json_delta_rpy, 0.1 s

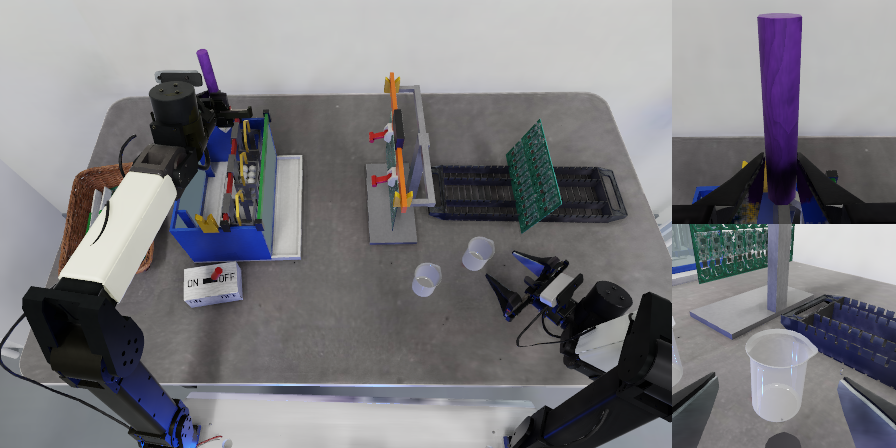R 334 -303 76, 74 65 -18, 66 -75 1, 74. L 557 263 306, 93 2 -36, 2 -100 2, 18. Camera -7 5 870, 47 4 -88, 4 -100 -2

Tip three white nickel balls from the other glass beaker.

{"left": {"position": {"x": -2.6, "y": 6.5, "z": -2.1}, "rotation": {"roll": -0.1, "pitch": 1.0, "yaw": 0.3}, "grip": 0.00}}
